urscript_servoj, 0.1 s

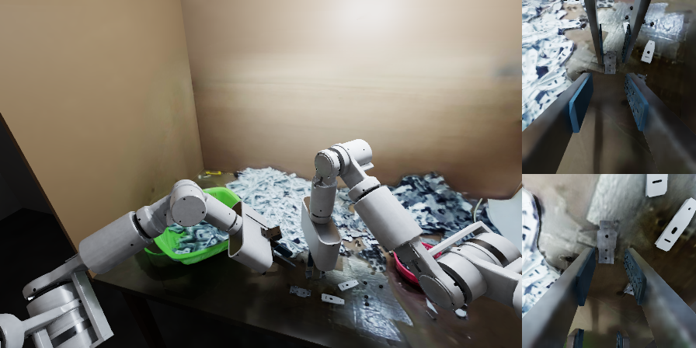R joints -29 103 67 -57 15 117 112, 483 -126 34, 1 -1 -100, -99 -12 -1, 30. L joints -140 -99 147 -77 -55 68 22, 484 -58 71, 6 -70 -71, -100 -8 0, 32. Torso joints 57. Base. Camera 51 6 590, 86 0 -52, -1 -100 -2
servoj([-0.4996, 1.7890, 1.1733, -0.9910, 0.2642, 2.0397, 1.9566]) # right
rq_move(175) # right
servoj([-2.4428, -1.7218, 2.5656, -1.3426, -0.9584, 1.1925, 0.3828]) # left
rq_move(168) # left
set_torso([0.057])
set_base([0.000, 0.000, 0.0000])

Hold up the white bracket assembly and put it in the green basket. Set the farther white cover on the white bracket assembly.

servoj([-0.5340, 1.6917, 1.1662, -1.1721, 0.3441, 2.1523, 1.8815]) # right
rq_move(177) # right
servoj([-2.4424, -1.8101, 2.5828, -1.2119, -0.9315, 1.1319, 0.4192]) # left
set_base([0.000, 0.000, 0.0018])
